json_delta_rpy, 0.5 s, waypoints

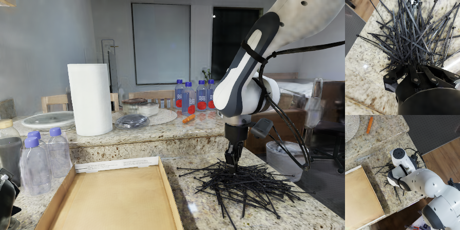R 489 -60 39, 1 0 -100, -50 86 0, 14. Camera 1 412 399, 87 -42 -25, -44 -90 -1

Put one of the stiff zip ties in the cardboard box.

{"arm": {"position": {"x": -1.4, "y": -0.5, "z": -0.1}, "rotation": {"roll": -0.1, "pitch": 0.6, "yaw": 0.0}, "grip": 0.00}}
